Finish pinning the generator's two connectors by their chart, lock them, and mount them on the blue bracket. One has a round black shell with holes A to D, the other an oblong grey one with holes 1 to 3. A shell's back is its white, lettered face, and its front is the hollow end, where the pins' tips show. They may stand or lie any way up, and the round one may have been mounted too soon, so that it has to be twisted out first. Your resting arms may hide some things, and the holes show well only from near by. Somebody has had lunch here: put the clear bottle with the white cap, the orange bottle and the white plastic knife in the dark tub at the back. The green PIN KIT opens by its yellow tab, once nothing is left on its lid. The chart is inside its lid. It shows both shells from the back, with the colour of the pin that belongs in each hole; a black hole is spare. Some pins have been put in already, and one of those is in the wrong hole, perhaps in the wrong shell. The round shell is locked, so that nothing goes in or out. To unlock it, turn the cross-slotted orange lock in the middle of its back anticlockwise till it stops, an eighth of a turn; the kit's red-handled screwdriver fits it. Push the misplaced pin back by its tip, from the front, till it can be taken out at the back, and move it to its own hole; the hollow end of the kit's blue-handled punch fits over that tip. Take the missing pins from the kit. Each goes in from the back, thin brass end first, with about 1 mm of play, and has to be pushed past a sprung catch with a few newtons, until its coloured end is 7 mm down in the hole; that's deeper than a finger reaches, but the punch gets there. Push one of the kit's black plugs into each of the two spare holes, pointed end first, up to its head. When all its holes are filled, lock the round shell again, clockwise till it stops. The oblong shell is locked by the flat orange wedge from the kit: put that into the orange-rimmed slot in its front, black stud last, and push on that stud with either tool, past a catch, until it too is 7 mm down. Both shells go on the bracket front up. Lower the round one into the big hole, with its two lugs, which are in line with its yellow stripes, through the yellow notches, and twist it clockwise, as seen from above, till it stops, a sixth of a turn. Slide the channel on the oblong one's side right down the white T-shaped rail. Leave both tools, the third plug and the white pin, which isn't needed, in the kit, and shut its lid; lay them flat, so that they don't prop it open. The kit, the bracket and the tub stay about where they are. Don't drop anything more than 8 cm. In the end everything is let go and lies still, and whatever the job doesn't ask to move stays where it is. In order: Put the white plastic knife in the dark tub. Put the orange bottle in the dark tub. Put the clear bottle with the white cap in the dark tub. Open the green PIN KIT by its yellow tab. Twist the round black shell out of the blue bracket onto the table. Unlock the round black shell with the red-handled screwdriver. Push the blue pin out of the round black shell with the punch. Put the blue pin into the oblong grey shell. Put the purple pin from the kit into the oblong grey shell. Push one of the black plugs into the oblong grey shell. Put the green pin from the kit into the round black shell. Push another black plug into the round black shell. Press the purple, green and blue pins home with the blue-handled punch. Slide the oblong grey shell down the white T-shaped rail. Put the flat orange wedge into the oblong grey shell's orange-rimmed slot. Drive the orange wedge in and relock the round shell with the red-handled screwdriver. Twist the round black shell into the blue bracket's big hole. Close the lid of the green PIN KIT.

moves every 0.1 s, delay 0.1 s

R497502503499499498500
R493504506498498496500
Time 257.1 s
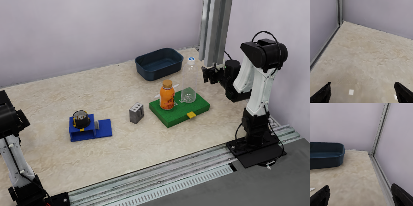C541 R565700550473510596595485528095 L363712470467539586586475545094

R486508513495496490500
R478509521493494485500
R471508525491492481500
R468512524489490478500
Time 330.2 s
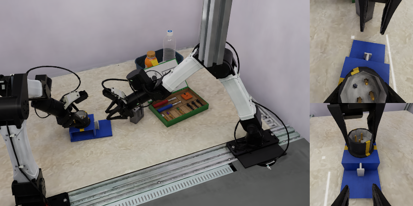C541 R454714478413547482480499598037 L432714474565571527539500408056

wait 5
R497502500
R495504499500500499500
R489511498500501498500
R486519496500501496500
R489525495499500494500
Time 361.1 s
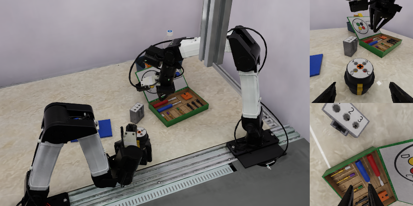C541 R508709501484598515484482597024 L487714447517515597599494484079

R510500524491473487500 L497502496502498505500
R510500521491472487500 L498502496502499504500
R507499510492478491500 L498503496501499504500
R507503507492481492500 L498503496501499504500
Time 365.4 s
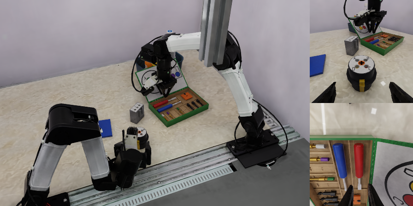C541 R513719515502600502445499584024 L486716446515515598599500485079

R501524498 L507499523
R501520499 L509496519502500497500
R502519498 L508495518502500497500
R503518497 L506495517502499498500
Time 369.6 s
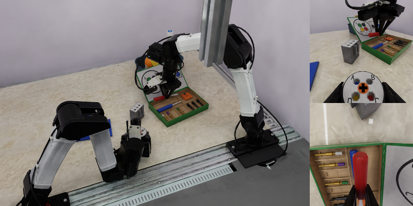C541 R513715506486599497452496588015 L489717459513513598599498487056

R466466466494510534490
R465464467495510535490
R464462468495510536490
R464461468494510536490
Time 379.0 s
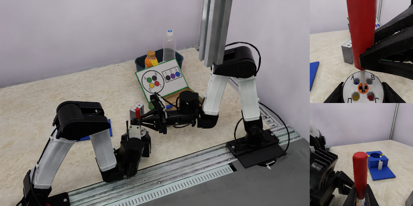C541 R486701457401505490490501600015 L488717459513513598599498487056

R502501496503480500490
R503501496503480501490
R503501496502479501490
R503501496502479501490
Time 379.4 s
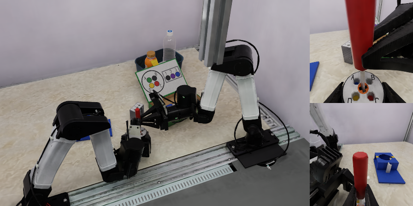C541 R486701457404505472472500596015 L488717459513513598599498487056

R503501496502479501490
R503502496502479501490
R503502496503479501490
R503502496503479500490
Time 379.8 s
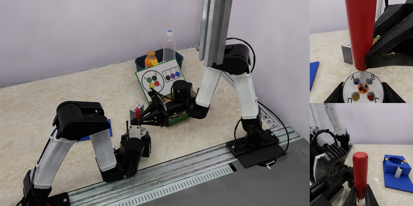C541 R486701456412504453453500588015 L488717459513513598599498487056

R503502497502480500490
R504503497502480500490
R504503497502479501490
R504503497502480501490
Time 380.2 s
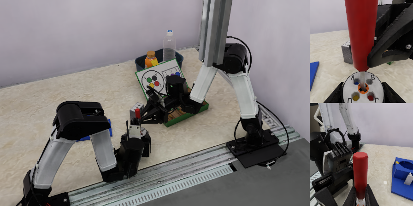C541 R487701456423505437436500577015 L488717459513513598599498487056

R504503497501480500490
R504503497501484500490
R504503497501488500490
R506503497501492500490
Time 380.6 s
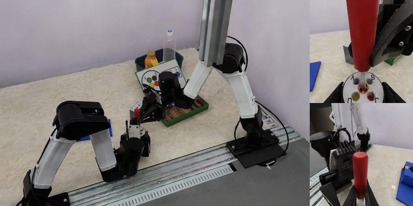C541 R486701456434505425425499566015 L487717459511513598599499489056

R507503496500493500490 L503501499
R508503496500494500490 L502500499
R508503496500495500490 L502500499
R507503496500499500490 L502500499
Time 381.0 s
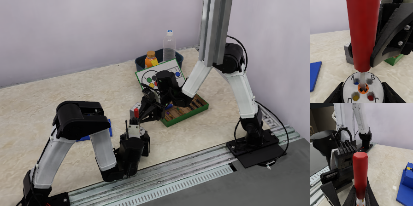C541 R486701456436506423423498564015 L487717459511513599599499489056

R507503495499503500490 L502500499
R506503496499509500490 L502500499
R505503496498514499490 L502500499
R503502497498516498490
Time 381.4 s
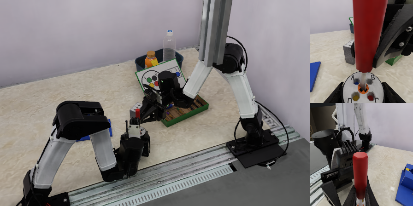C541 R487701456434505425425495566015 L488717459512513598599498488056

R501502499497518496490
R499494500496514496490
R499485500496511495490
R499479500496507496490
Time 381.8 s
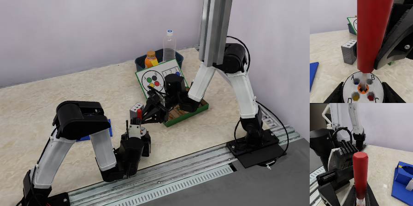C541 R487701456426505433433494574015 L489717459514513598599498486056

R500473499497505497490 L498501500
R500472499498504500490 L496501500
R499474500499504501490 L495501501500497501490
R498479500499504502490 L496500501
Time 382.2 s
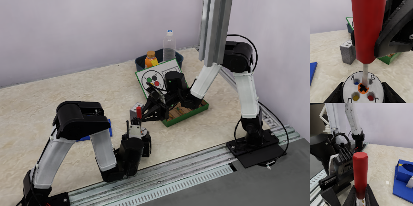C541 R488697455425507434434499575015 L489717459514513598599498486056

R497483501500504502490 L497500501
R497483501500504504490 L498500501
R496482501501504505490
R496481501501504506490
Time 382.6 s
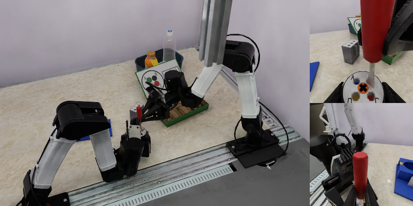C541 R488698455425508434434502575015 L488717459513513598599498487056

R496481501501504506490
R497481500501504506490
R498485499501502505490
R499492498501501503490
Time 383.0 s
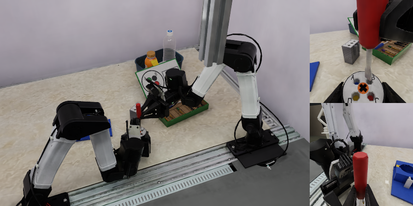C541 R487694456423506436436500577015 L488717459513513598599498487056

R500500497
R500504498
R501504499
R501504499
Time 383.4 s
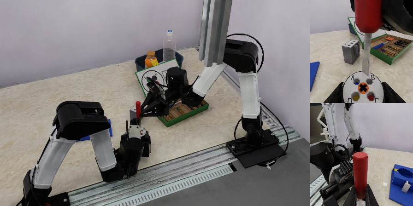C541 R487692456423505437437498577015 L488717459513513598599498487056

R501503500
R500503500
R500502500
R500502500
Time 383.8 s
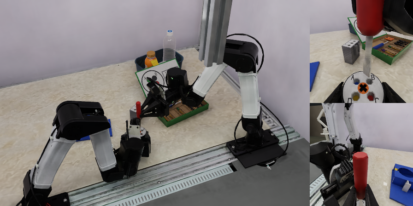C541 R487692456423505437437498577015 L488717459513513598599498487056

R500502500
R500502500
R498502505501502498490 L500501500500500500524
R497502511501504497490 L500501500500500500524
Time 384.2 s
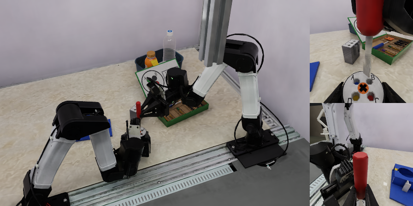C541 R487693456423505437437498577015 L488717459513513598599499487056

R495501523504510494490 L501500500500500500523
R493497534507515492490 L501498500
R495493543511519490490 L502495496
R497491549513520488490 L502492491
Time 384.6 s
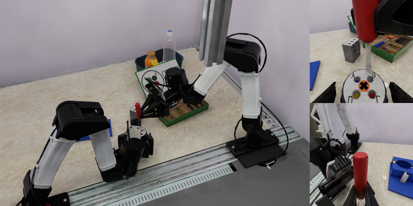C541 R487695459419513442442502581015 L488718459512515598599501487079

R505497548514520485490 L500486481
R513505546514518481490 L499480472
R523510541514517478490 L498472471500502498500
R530509539514515477490 L496469476499502500500
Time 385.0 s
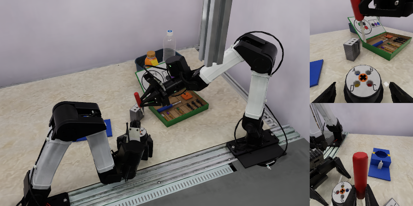C541 R488693472413529460458496591015 L488715454513515598599502486079

R534508535514512475490 L490469491496503505500
R536508534514510474490 L486471502494504510500
R534510532514508473490 L480475508491506515500
R534513530513506472490 L477479511488509518500
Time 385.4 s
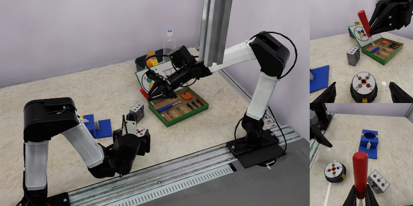C541 R496695482418552476468492594015 L485702450516516597599501483079

R530515530513504471490 L470486508486511521500
R526515532512503471490 L468492502484514523500
R519520535511501470490 L468499497482516523500
R516528537510500469490 L468505495481517523500
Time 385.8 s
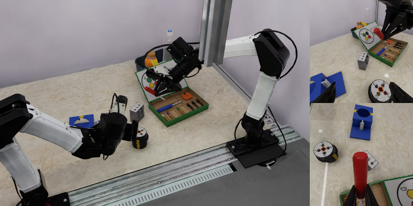C541 R502696490432572488469487594015 L475691454519526595597510478079

R516530536509498468490 L473511496479517521482
R517528535509497469490 L479512497478518519482
R519523534509495470490 L489511504477519515468
R520522533508494470490 L495510511477521512480
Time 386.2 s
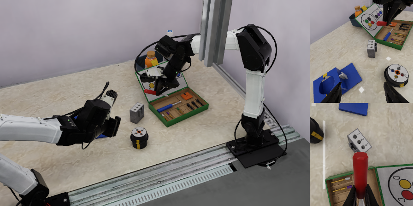C541 R503704500454589495464487592015 L463692454522546586592521465059

R523520531506493470490 L501512522478521507471
R524519528505493471490 L505514530478522504483
R524515521503494476490 L511514526482521501489
R524513516502494479490 L511510525485520497500
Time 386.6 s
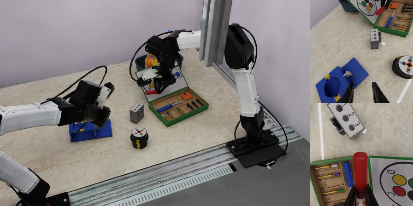C541 R506709509477597500455489589015 L458695463526566571586518452026

R522511513501495482490 L511504523489519494500
R519510513501495484490 L510499525492517493500
R517509512500496486490 L508498526494514493500
R515508510500497488490 L511497518496513493500
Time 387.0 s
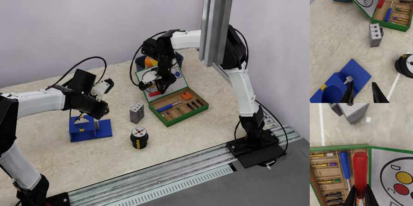C541 R509712512492600502449494586015 L456698470534574558581509442026

R513509508499498491490 L510496514497511494500
R512511507499499492490 L509495513498510494500
R510512506499499494490 L507494513499508494500
R510514506499500494490 L506495514500507494500
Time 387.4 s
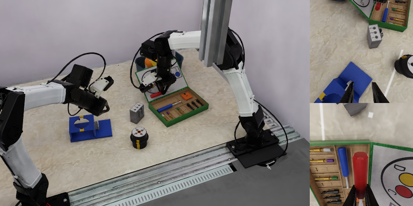C541 R510714513497600503446496584015 L456699474540575553577503437026

R509513506499500494490 L506495512500506495500
R509515504498500494490 L507495510501506496500
R509517504498500495490 L508493509501505496500
R508515503498500496490 L508493508502505497500
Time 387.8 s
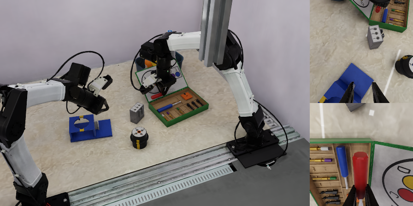C541 R511716514499600503445497584015 L455700475543575550576500435026

R508513503498501496490 L508493508502504497500
R508511503498501496490 L508494508502504497500
R508510503498501496490 L507494508502504497500
R509510503498501496490 L506495507502503497500
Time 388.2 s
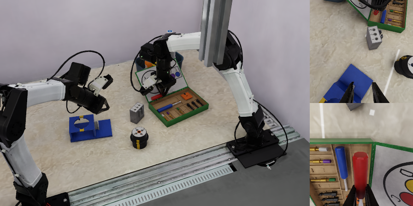C541 R511717514499600503445497584015 L456699476544575550575500434026

R508509503498501496490 L504495505502502498500
R508508502498501497490 L503496503
R506506501498500497490 L503496503
R504502499 L502497503
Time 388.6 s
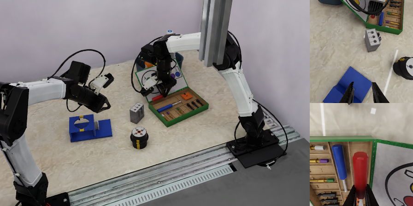C541 R512719515502600502446499584015 L457699477547574549573499432026

R502500498 L501499502
hold
R501498499
R500498499
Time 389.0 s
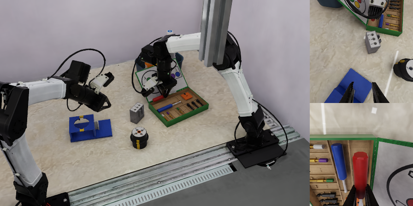C541 R513720515502600502446500584015 L457698477547573550573499432026

hold
hold
R499498500
R498498501
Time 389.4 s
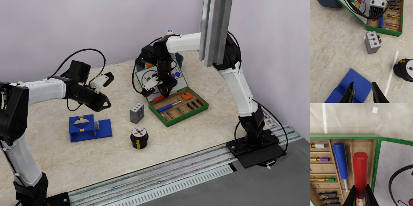C541 R513720515503600501445501584015 L457698478547573550573499432026

R498498501
R498498501
R498502501
R498506501501501502490
R498513501
R499521501
R500524500
R500523501
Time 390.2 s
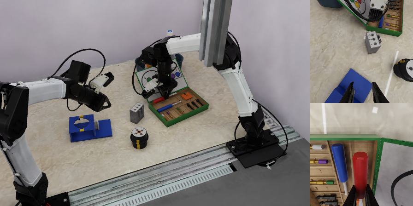C541 R513722514503600501445501584015 L457698478547573550573499432026

R499519501
R499517501
R500513501
R500510500
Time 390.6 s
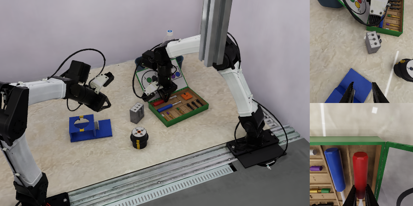C541 R513726515502600502445500584015 L457698478547573550573500432026

R501508500
R502508499
R502508499
R502508499
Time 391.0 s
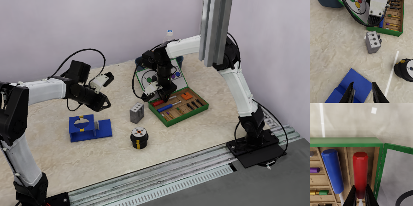C541 R513727515502600502445499584015 L457698478547573550573500432026

R502507499500500500514
R501505500501500500509
R501502500501500500508
hold
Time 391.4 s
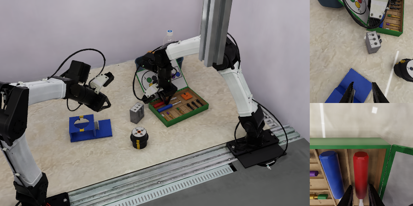C541 R513729515502600502445500584025 L457698478547573550573500432026

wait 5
R500487500
R500474500
R499462498500501501500
R497451497501502502500
R494451489501507506500
R494455480501512509500
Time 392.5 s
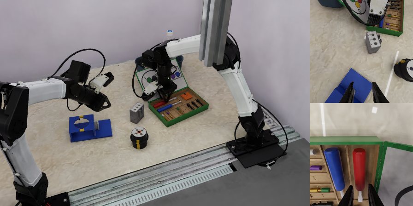C541 R513724515502600502446499584024 L457698478547573550573500432026

R491461469502517512500
R488469461501520514500
R484476458501522516500
R480479461501524518500
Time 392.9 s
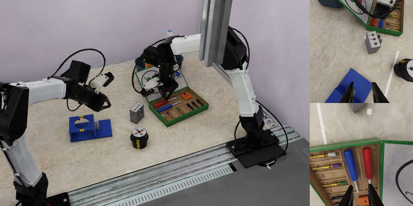C541 R513717507497600505458494591024 L457698478547573550573500432026

R478479463502526520518
R476477465502527522518
R475476465502527522531
R475476467503527522520
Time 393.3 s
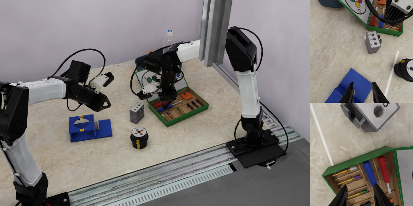C541 R510716495486599509479488597044 L457698478547573550573500432026

R475476469503527522532
R477477470503528522520
R478477471503529522513
R478476472504529522500
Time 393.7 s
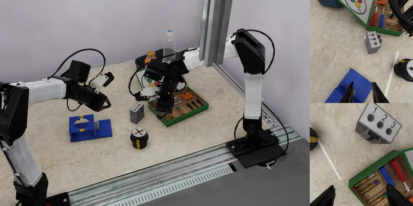C541 R506714484474595515503485599079 L457698478547573550573500432026

R478475472504529522500
R478475473504529522500
R480475473504530522500
R481475474504530522500
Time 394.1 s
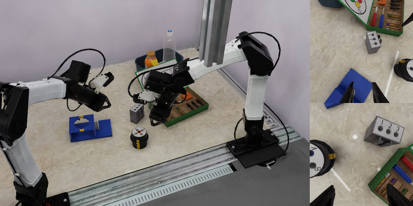C541 R501712473465590525526484595079 L457698478547573550573500432026

R482475474504531523500
R483476474504531523500
R483477475504531522500
R482479475503530521500
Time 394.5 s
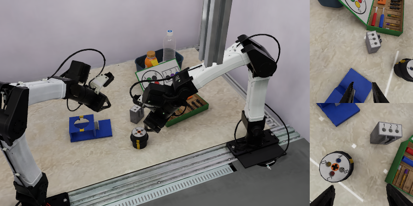C541 R498709463459583537550487586079 L457698478547573550573500432026

R483480485503524517500
R486480487503522516500
R490481490504521514500
R490482487504519513500
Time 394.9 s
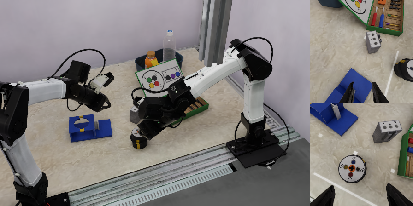C541 R494708456456577546567494574079 L457698478547573550573500432026

R492489489504514510500
R495493496503511508500
R497495502503508506500
R496496502504506505500
